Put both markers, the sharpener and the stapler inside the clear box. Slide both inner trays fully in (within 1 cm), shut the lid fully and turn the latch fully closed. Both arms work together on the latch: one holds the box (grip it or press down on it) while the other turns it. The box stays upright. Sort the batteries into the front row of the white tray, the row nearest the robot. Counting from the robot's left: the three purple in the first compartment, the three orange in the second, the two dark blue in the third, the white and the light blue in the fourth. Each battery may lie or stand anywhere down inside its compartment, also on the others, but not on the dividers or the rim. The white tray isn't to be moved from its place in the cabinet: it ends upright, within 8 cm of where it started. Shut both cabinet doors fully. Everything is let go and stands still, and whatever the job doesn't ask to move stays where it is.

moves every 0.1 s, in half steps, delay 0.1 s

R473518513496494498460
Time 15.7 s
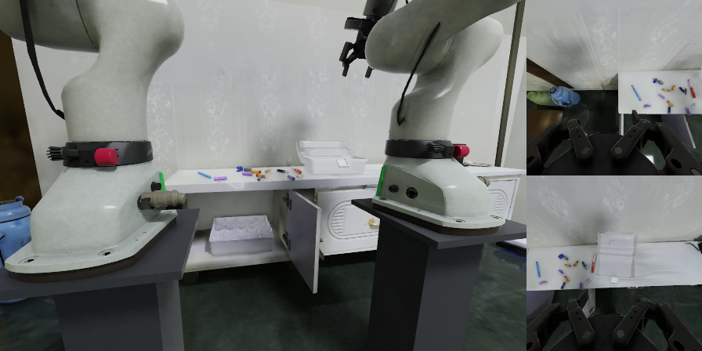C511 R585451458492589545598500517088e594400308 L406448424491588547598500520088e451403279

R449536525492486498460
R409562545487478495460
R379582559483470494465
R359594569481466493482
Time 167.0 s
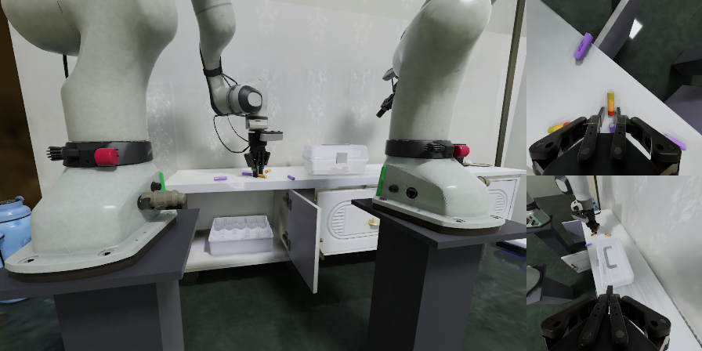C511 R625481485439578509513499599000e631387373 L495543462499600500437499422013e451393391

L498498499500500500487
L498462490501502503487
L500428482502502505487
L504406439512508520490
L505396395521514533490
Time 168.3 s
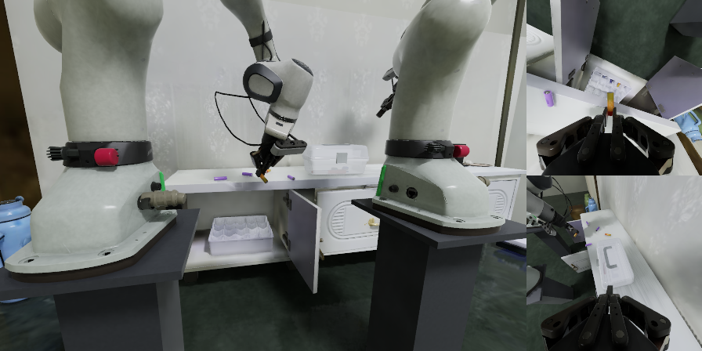C511 R625481485439578509513499599000e631387373 L495539430465582545420500440013e464385371

L439670482529518526490
L433686499527518525490
L426682529527520521490
L419674553529520517490
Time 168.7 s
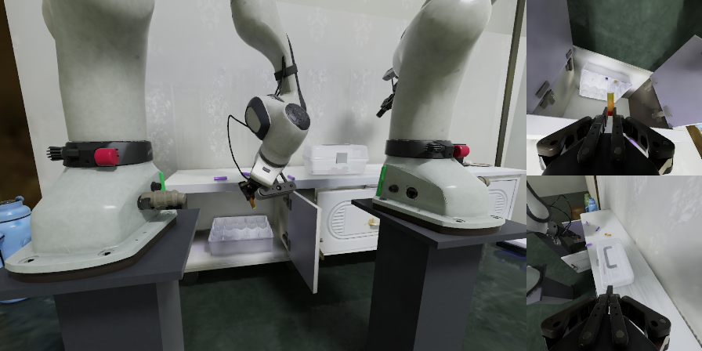C511 R625481485439578509513499599000e631387373 L485562428463569563414500449013e479401382

L409648581530522511490
L402624602532524508490
L410594627529524504490
L422574642531524500490
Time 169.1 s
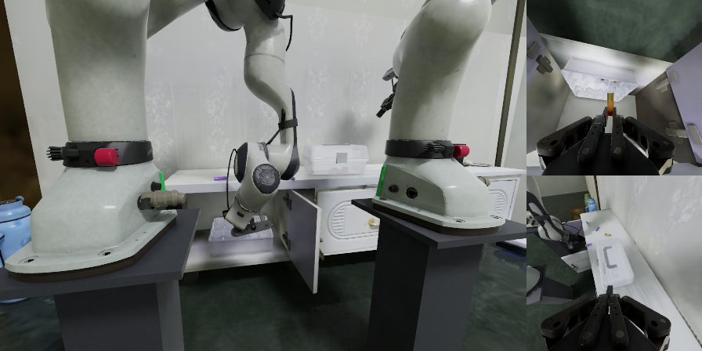C511 R625481485439578509513499599000e631387373 L471582443471555578408505462013e490425393

L446574639523522499490
L461582628518520496490
L477598580502512496490
L483606541490506497490
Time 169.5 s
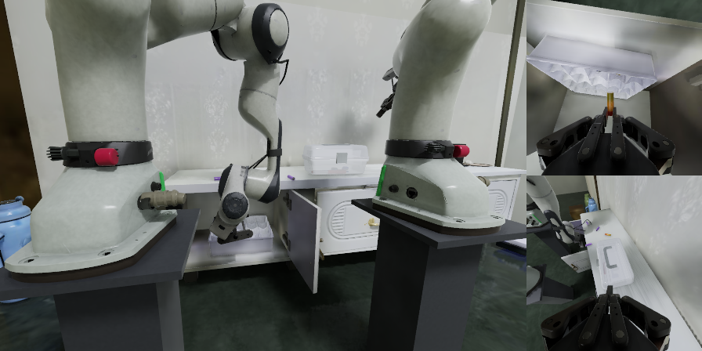C511 R625481485439578509513499599000e631387373 L465592464482546587404511474013e490441400

L489598503481502497490
L493586487477498497490
L494564481479498498490
L494550481480496499490
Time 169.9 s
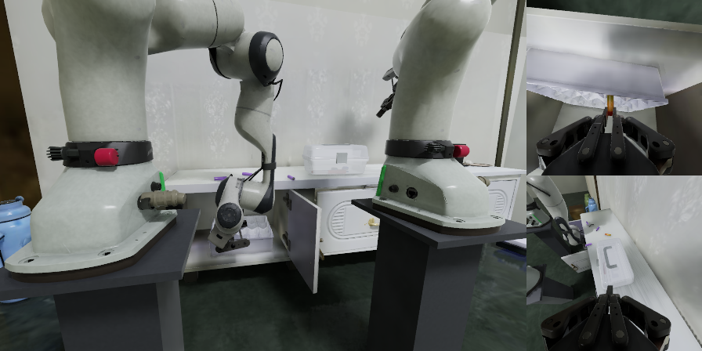C511 R625481485439578509513499599000e631387373 L465604465485554583404511476013e488450403

L493534483485496499490
L490522484489496499490
L489516486493498501490
L488514485495498502490
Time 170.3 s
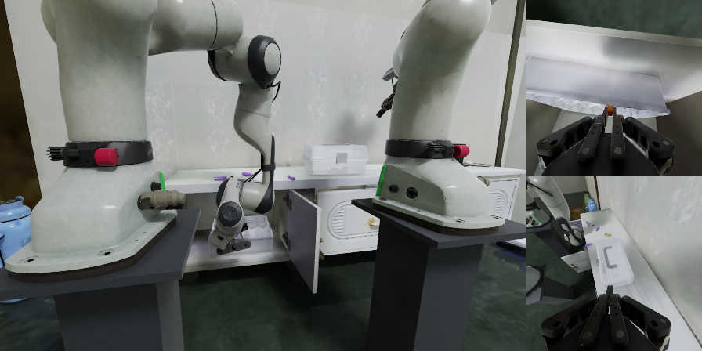C511 R625481485439578509513499599000e631387373 L465607465486557581404511475013e487451404

L489512486495498502490
L489512486495496502490
L490510488495496502490
L493506492
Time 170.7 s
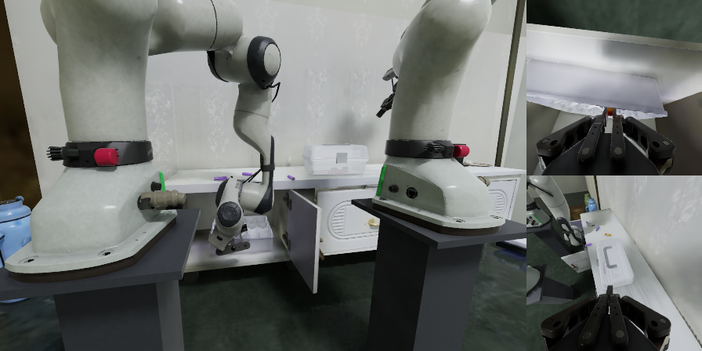C511 R625481485439578509513499599000e631387373 L464608464485558580404511474013e486452405

L496502495
hold
hold
hold
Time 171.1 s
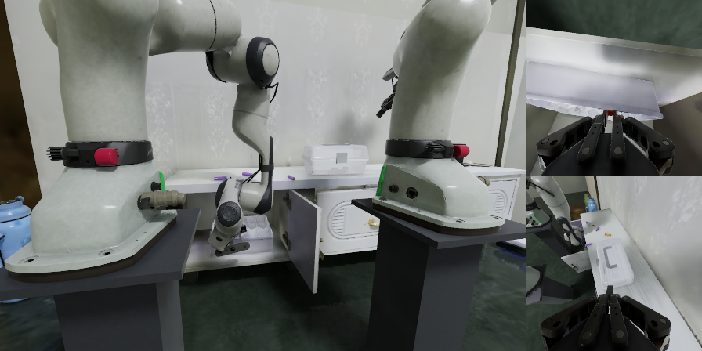C511 R625481485439578509513499599000e631387373 L464609463484559579404511473013e485452405

hold
hold
hold
hold
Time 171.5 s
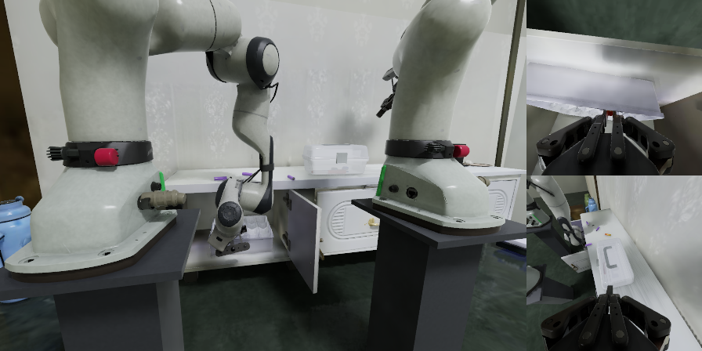C511 R625481485439578509513499599000e631387373 L464609463484559579404510474013e485452405

L497498501500500500514
L497496501500500500507
L497496501500500500507
L497496501
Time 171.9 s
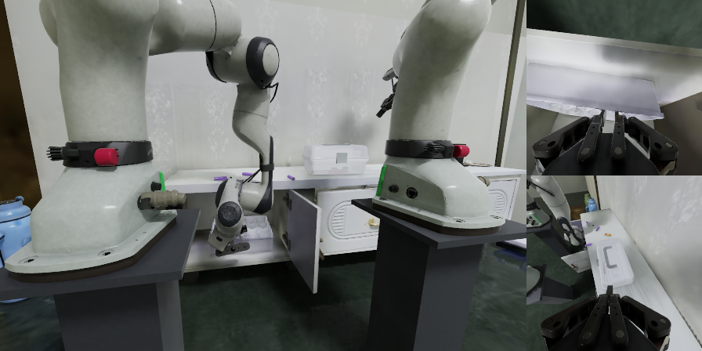C511 R625481485439578509513499599000e631387373 L464609463484559579404510474021e485451405

L506466488501496498500
L513438475499492497500
L537404442497480489500
L558378413495468484500
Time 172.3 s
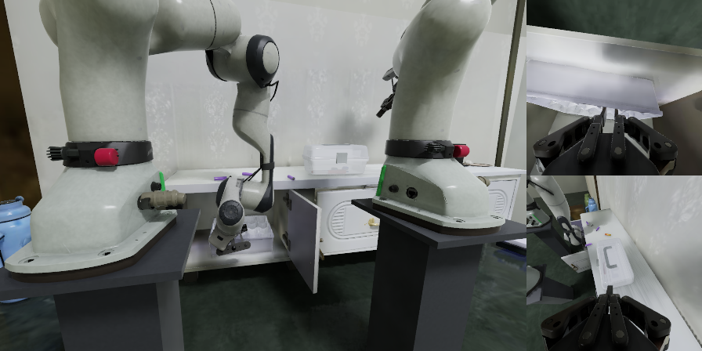C511 R625481485439578509513499599000e631387373 L465606462482560578406512469020e486446404

L580364388494458477500
L589360375494454472500
L587360376493450469500
L578360383494446468500
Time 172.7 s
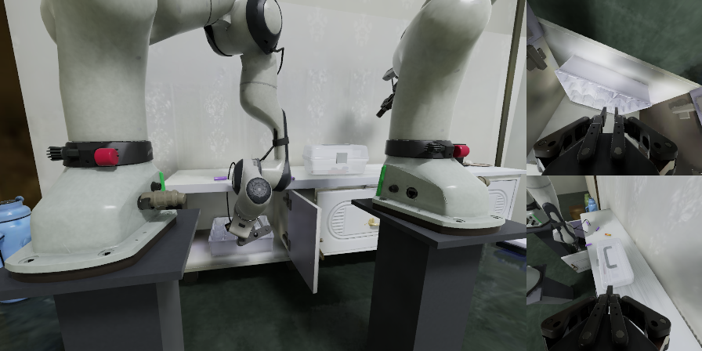C511 R625481485439578509513499599000e631387373 L479590445472566569419522446020e486428398

L567358397496444464500
L559354411495444461500
L549352426495442461500
L540350440496440460500
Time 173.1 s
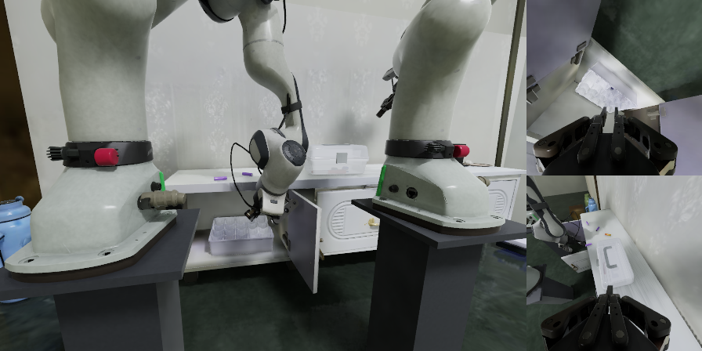C511 R625481485439578509513499599000e631387373 L493572431466575557443531424020e481409389

L533352458496438460500
L527354469495438461500
L521362486496438464500
L516368499498440465500
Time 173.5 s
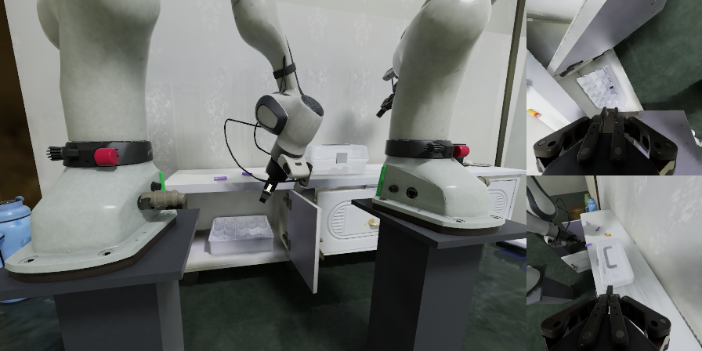C511 R625481485439578509513499599000e631387373 L502552426466584542479537409020e471393380

L510380516499440468500
L505392530500438469500
L502410548500438469500
L501422564499438470500
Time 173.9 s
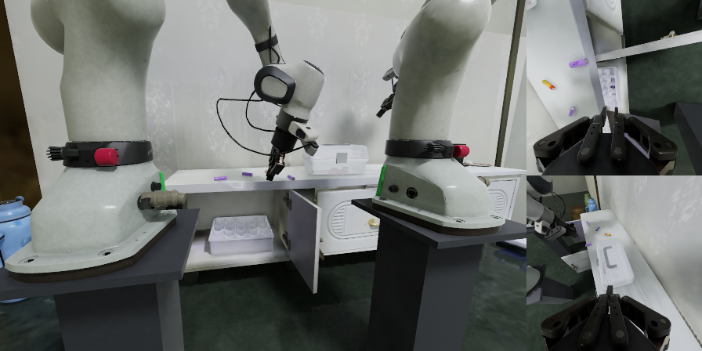C511 R625481485439578509513499599000e631387373 L506535431470590531516536408020e461384372

L501440586498438470500
L501452602496436469500
L500470617493436469500
L497482627491436470500
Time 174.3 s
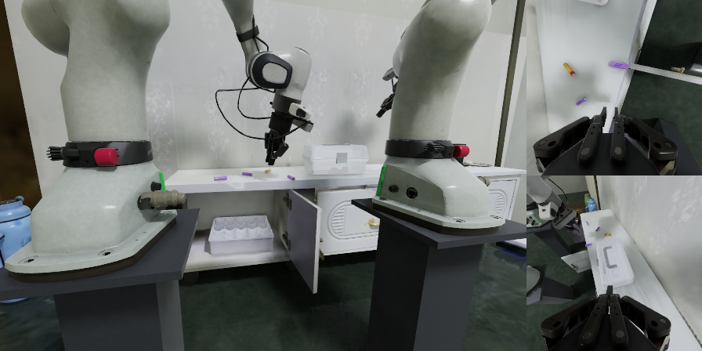C511 R625481485439578509513499599000e631387373 L506525445478595521551529419020e456382372

L498502639488438471500
L500520644484438469500
L501538642482440473500
L502550640479442476500
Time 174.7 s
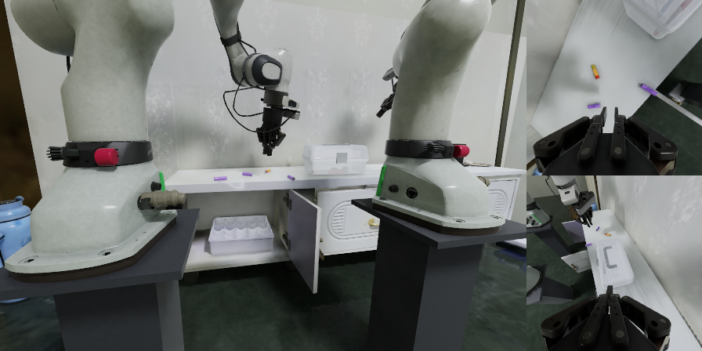C511 R625481485439578509513499599000e631387373 L504521466491599512578515440020e453386380

L505556617479452480500
L508560598481462485500
L511560566482472491500
L512558542485480494500
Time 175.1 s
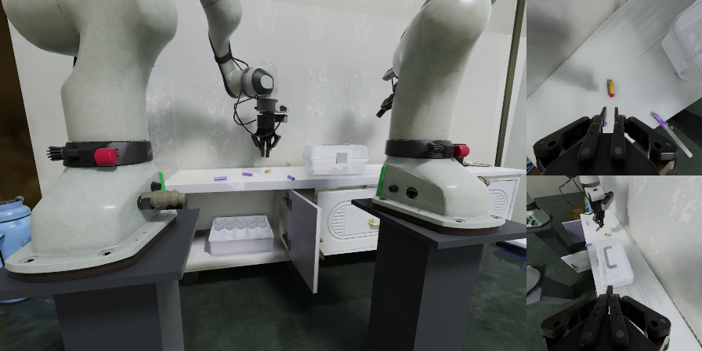C511 R625481485439578509513499599000e631387373 L503527483500600505590502458020e453395393

L512544520488488498500
L509530505490492502500
L507518495492494503500
L505512491492494503500
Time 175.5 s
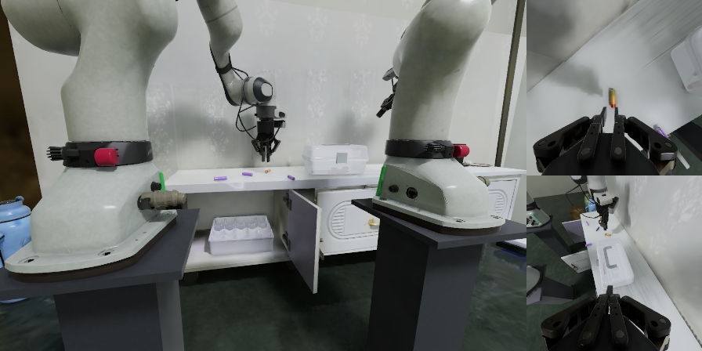C511 R625481485439578509513499599000e631387373 L504531487502600503592500460020e453400398

L504512488492494503500
L504512488492496503500
L505512491494496503500
L507510495
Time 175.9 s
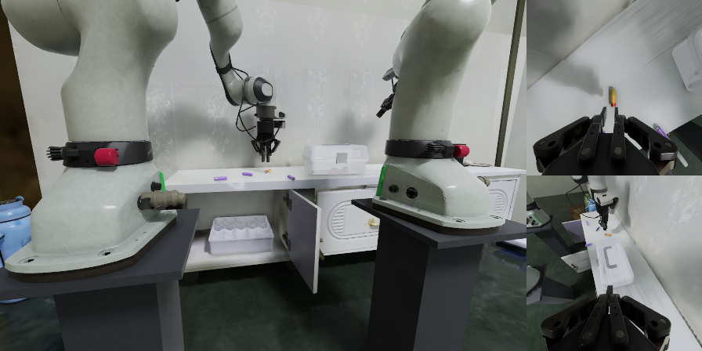C511 R625481485439578509513499599000e631387373 L504531486501600500592499461020e453400398

L505508498
L502506501
hold
L496498503
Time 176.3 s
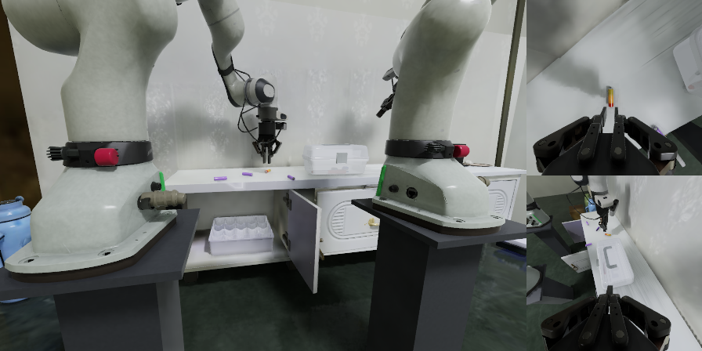C511 R625481485439578509513499599000e631387373 L505533486500600499593499462020e454401399

L495498502
L496496500
L496498500
L496498498
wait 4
L499520497500500500510
L497544496500500500510
L499556497500500500509
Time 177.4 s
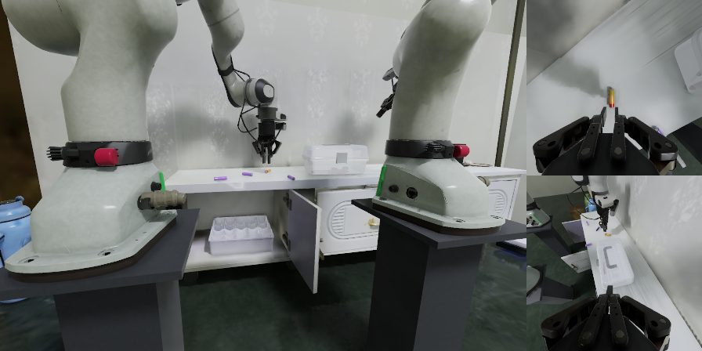C511 R625481485439578509513499599000e631387373 L504533486500600499593499463030e454402400

L501564498
L503556504
L503546506
L504530509
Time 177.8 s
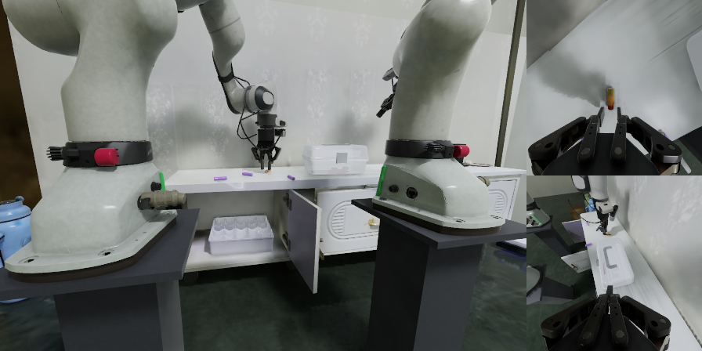C511 R625481485439578509513499599000e631387373 L504541484500600497593499463030e455405402

L505516512
L504510513506502501500
L504506513506502501500
L503506513506502501500
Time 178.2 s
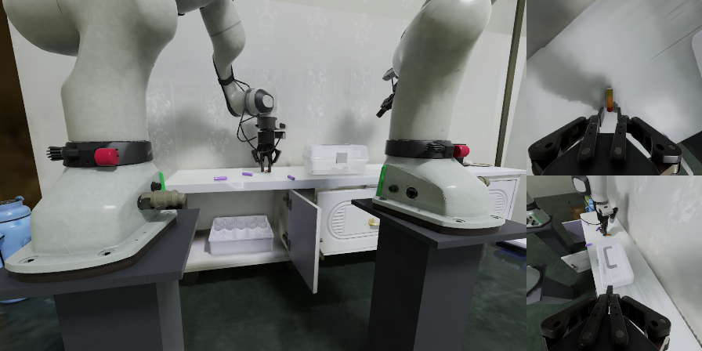C511 R625481485439578509513499599000e631387373 L504542484501600497593498463030e455406402

L502506514
L501508512
L501508507
L500506504
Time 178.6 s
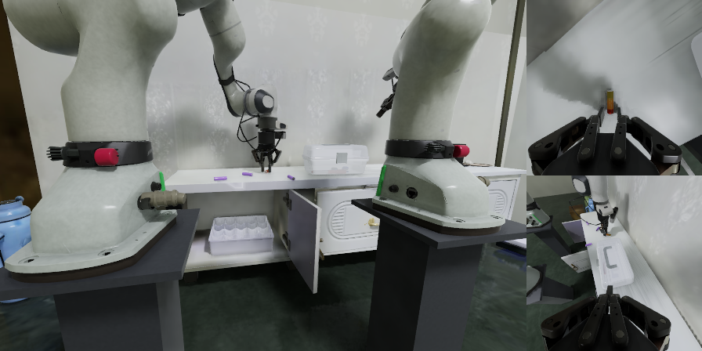C511 R625481485439578509513499599000e631387373 L504543485500600499593500462030e455406403

L501504503
hold
hold
hold
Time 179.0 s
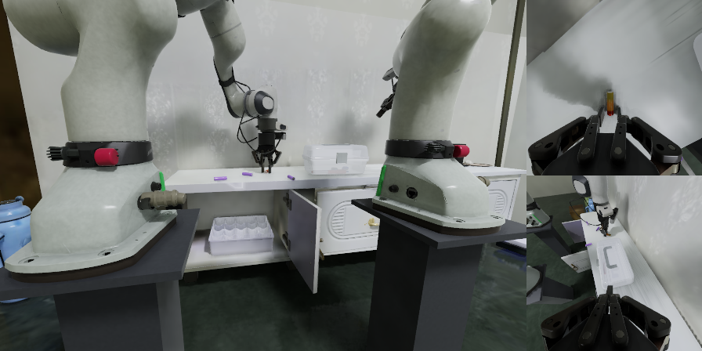C511 R625481485439578509513499599000e631387373 L504543486500600500593500462030e455406403

hold
hold
hold
L501500498500500500470
L499498497500500500470
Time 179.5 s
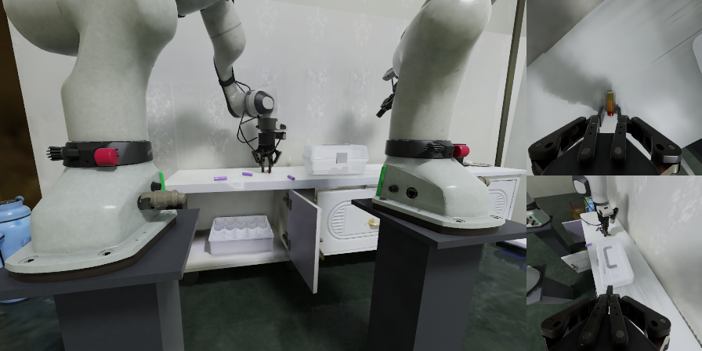C511 R625481485439578509513499599000e631387373 L504543486500600500593500462028e455406403

L501498498498500499472
L499498497498500499487
L500466487499504502487
L499434475500508504487
L498410429502524514490
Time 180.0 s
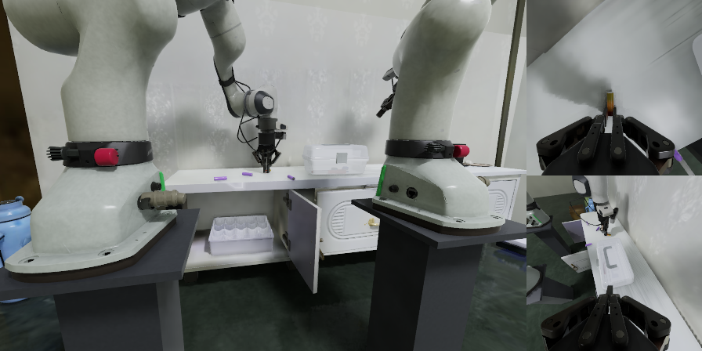C511 R625481485439578509513499599000e631387373 L505542486500600500592500462013e455404401

L494392382501538523490
L488406336501552532490
L479422309501560537490
L469448304502564539490
